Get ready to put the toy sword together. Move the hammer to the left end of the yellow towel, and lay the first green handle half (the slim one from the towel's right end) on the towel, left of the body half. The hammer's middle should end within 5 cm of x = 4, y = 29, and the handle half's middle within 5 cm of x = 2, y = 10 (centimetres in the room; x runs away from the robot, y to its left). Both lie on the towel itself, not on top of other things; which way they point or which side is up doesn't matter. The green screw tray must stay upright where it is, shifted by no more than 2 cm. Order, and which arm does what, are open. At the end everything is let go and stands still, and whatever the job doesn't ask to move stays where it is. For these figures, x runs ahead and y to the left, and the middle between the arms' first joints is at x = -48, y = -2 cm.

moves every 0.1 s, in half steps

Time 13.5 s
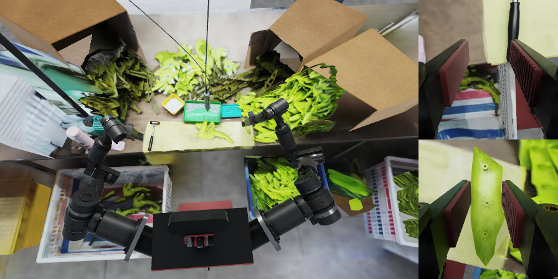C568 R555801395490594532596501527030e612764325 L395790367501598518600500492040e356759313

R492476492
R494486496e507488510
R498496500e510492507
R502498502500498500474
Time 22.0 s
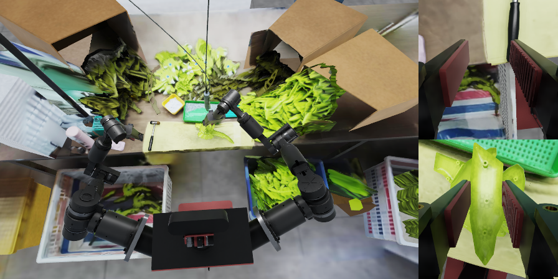C568 R492801394481595524595512529030e576746339 L395790367501598518600500492040e356759313

R328496468504472498490e378442495
R344494463506472494490e387438488
R364492462508474492490e397438480
R390492466510476493490e415446477
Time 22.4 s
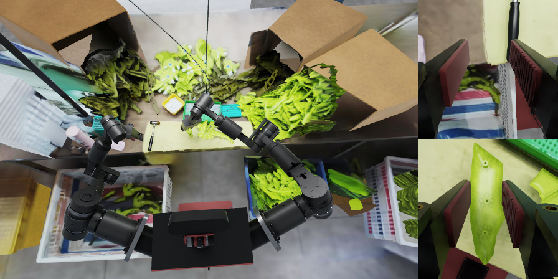C568 R462800387480595525588506547030e554735337 L395790367501598518600500492040e356759313

R414492469510480495490e433456476
R441494479508486494490e451464481
R467496488506492496490e469476486
R486498495e486490493
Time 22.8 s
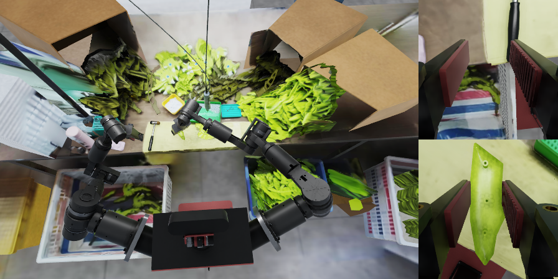C568 R452799383480594528584501554030e545728334 L395790367501598518600500492040e356759313

hold
hold
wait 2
R500510502
R500522502
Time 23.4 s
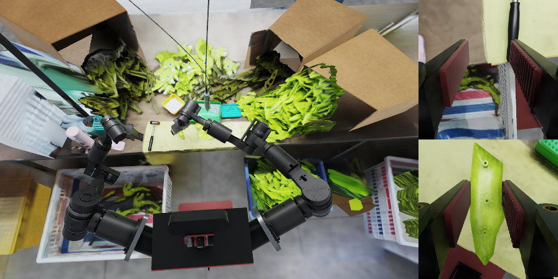C568 R451800384480594529584501554030e545728333 L395790367501598518600500492040e356759313

R500528500
R500530498
R500530498
R502528500
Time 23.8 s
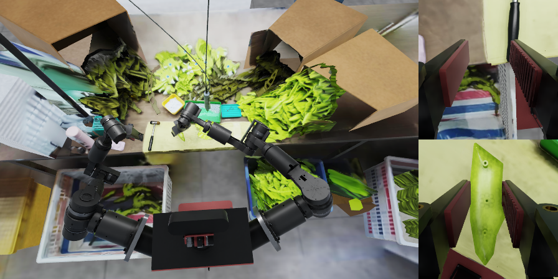C568 R451805384480594529584501554030e545730333 L395790367501598518600500492040e356759313

R502528500e502498502
R500528500e502498502
R502526500
R500524500
